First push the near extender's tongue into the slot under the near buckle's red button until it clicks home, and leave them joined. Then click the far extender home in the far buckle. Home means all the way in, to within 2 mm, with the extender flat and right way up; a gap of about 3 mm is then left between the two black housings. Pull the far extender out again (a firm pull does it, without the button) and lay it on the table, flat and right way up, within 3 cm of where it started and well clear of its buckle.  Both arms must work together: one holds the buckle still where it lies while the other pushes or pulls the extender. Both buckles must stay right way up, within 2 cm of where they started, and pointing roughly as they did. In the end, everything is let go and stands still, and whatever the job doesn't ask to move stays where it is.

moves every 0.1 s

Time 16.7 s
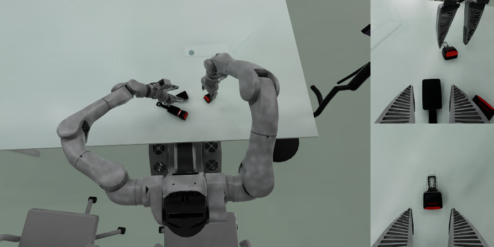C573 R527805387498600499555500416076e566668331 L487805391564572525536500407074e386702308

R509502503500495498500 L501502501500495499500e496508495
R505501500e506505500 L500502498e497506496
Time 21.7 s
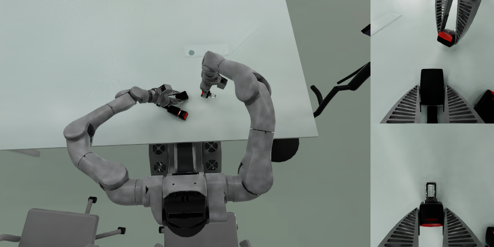C573 R524810394497600500456499410050e563685334 L487818391564572527539500408048e388710308

R501502506499541498490
R500503504499541498490
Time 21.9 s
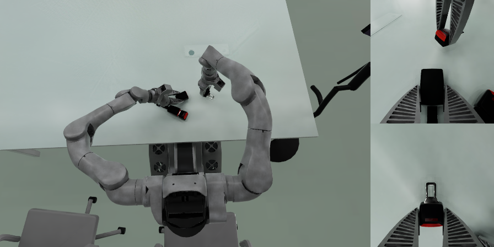C573 R523810396497600500431499427050e559690335 L487818391564572527539500408048e388710308

R500503504499541499490
R501503503499540499490
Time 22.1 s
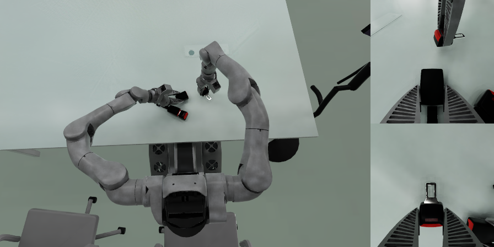C573 R522810398497600501413498450049e557696335 L487818391564572527539500408048e388710308

R501503504499540499490
R499502504499542499490
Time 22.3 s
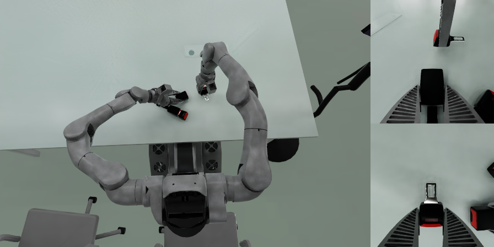C573 R521811398497600501404498472049e557700335 L487818391564572527539500408048e388710308

R499501506499547499490e519509497
R502500508499552499490e525501496
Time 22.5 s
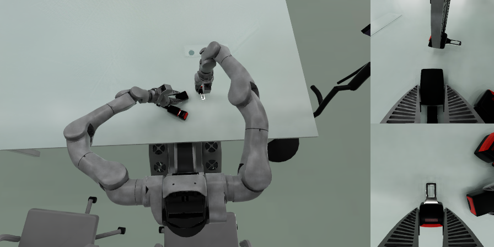C573 R520811401497600503400497497049e559701335 L487818391564572527539500408048e388710308

R504501503497555499490e525497496
R504501501497552499490
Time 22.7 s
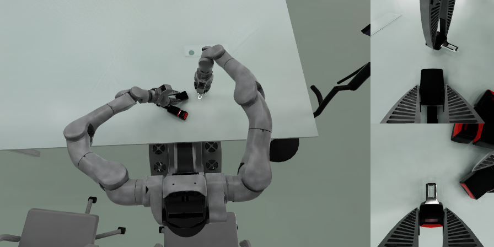C573 R520812401498600501406497534049e563701334 L487818391564572527539500408048e388710308

R502500505499547498490
R499501507500543499490
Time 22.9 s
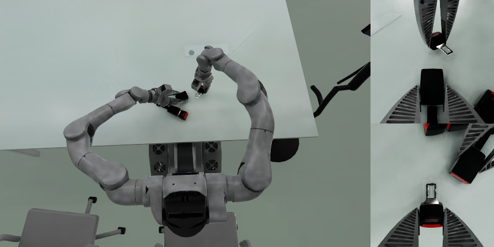C573 R520812402499600501422498563049e565700334 L487818391564572527539500408048e388710308

R497503507500541499490
R498506504499533499490
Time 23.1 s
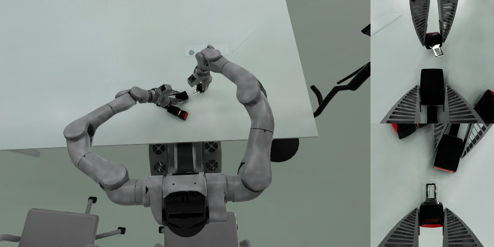C573 R520812403499600502443498582049e564700334 L487818391564572527539500408048e388710308

R495510500499526499490
R495510498499516500490
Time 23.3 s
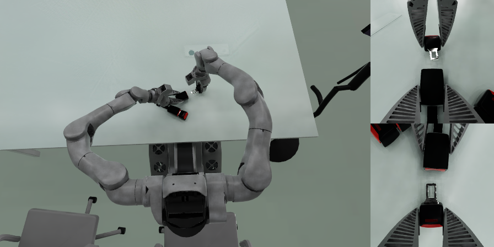C573 R519814403500600501456499590049e562702334 L487818391564572527539500408048e388710308

R494509497500508500490
R495506498500503500490
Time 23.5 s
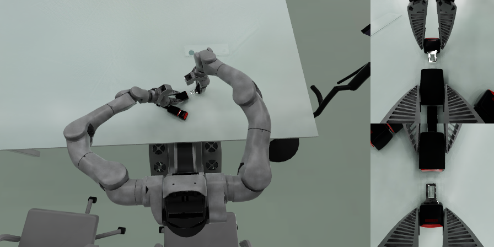C573 R518816403500600502460499592049e561703334 L487818391564572527539500408048e388710308

R495504497
R497502498
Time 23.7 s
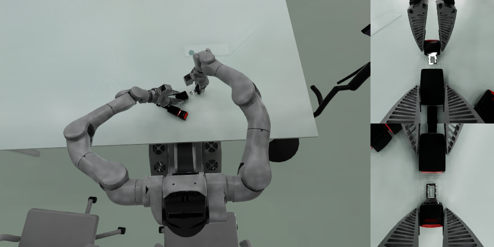C573 R518816402500600501461499592049e561704334 L487818391564572527539500408048e388710308

R498500499
hold
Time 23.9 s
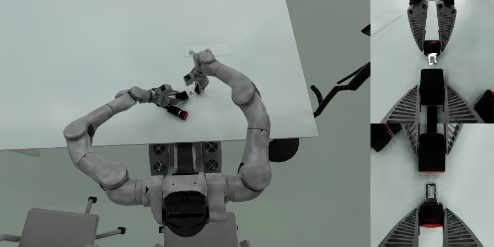C573 R518816402500600501461499592049e560704334 L487818391564572527539500408048e388710308

hold
hold
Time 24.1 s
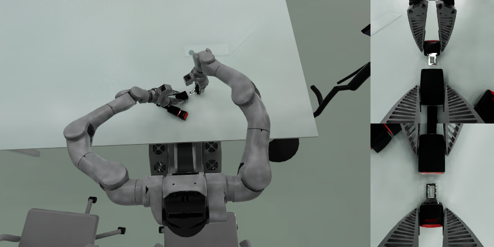C573 R517816402500600501461499592049e560704334 L487818391564572527539500408048e388710308

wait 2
R497501499500501500490
R494502498500502500490
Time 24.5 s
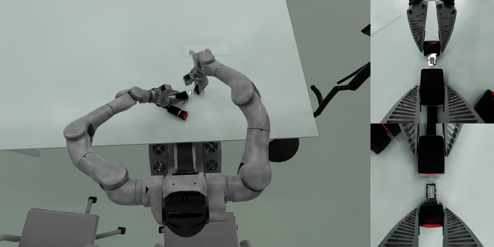C573 R517816402500600501462499592049e560704334 L487818391564572527539500408048e388710308

R491502497
R489502496
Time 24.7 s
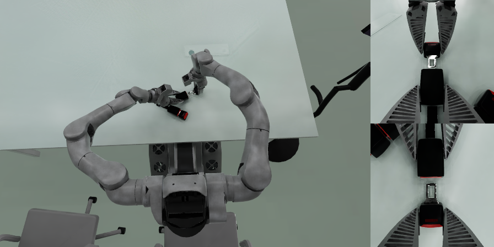C573 R516817401500600501463499593049e559704334 L487818391564572527539500408048e388710308

R487501496
R488501496
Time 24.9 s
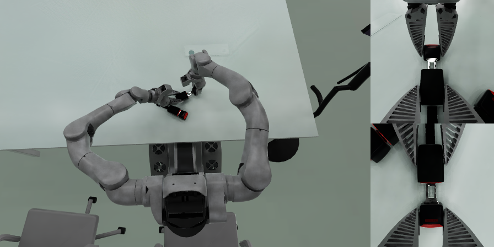C573 R513817400500600501463499593049e558704334 L487818391564572527539500408048e388710308

R488501496
R485501495
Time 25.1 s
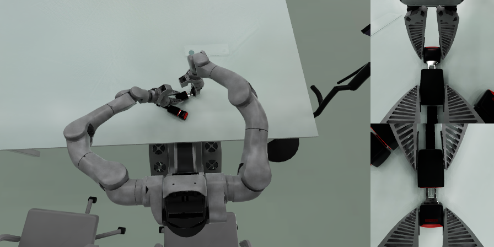C573 R511817399500600501463499593049e557704335 L487818391564572527539500408048e388710308

R487500496
R489500496
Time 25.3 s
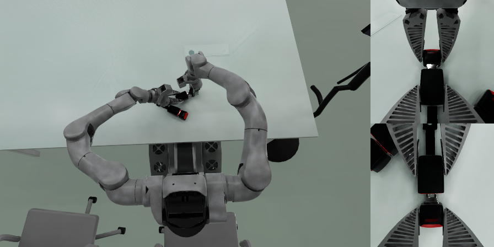C573 R508817398500600501463499593049e556704335 L487818391564572527539500408048e388710308

R491501497
R492500498
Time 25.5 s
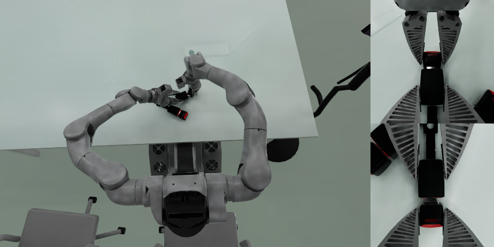C573 R507817398500600501463499593049e555704335 L487818391564572527539500408048e388710308

R492500499
R492501498
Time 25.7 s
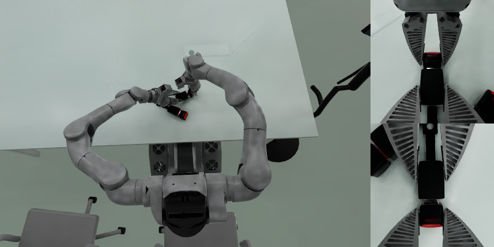C573 R506817397501600501463499593049e554704335 L487818391564572527539500408048e388710308

R490500497
R490500497
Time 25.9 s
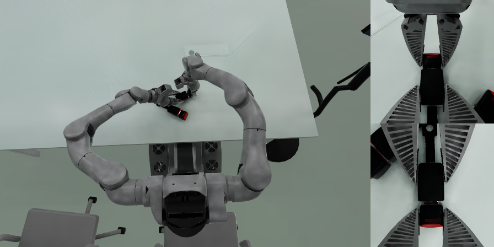C573 R505817397501600501463499593049e554704335 L487818391564572527539500408048e388710308

R492500498
R495500499e497495501
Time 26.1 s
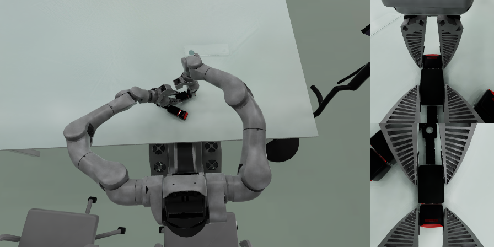C573 R505817397501600501463499593049e553704335 L487818391564572527539500408048e388710308

R495500499e497495501
R495499500
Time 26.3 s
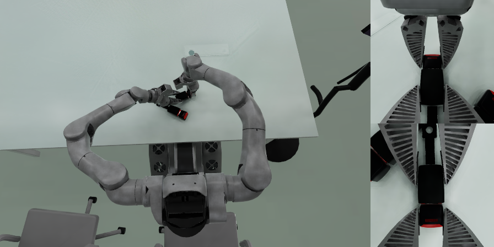C573 R505817397501600501464499593049e553703335 L487818391564572527539500408048e388710308

R495500499
R495500499
R495500499
R495500499
R496500499
R496500499
R495500499
R495500499
R496500499
R498500500
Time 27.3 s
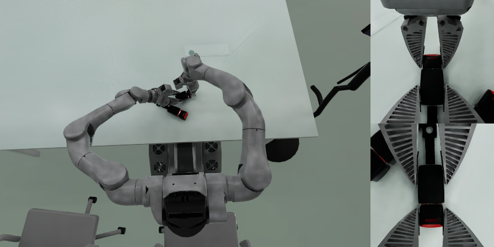C573 R505817397501600501463499593049e553703335 L487818391564572527539500408048e388710308

R501500501
R504500502
